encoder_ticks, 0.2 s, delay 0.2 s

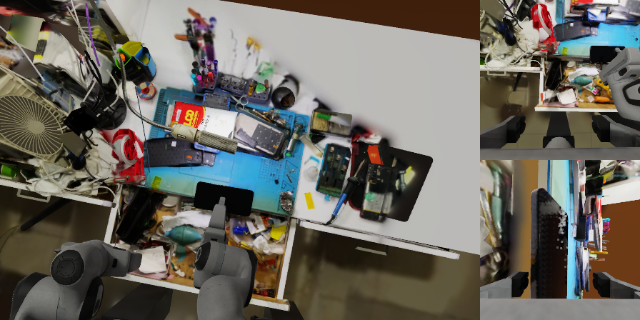R joints 54 41 -11 -121 -125 132 124, 493 27 31, 91 -3 -42, 42 -1 91, 78. L joints 0 -39 0 -160 -1 121 45, 327 301 315, 0 -1 -100, -1 -100 1, 78. Camera 508 -32 1522, 10 1 -99, 15 -99 0
2657,2518,1925,668,623,3545,3455,78,2043,1605,2047,231,2041,3426,2564,78

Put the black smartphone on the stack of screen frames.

2661,2517,1927,662,615,3514,3464,78,2043,1605,2047,231,2041,3426,2564,78
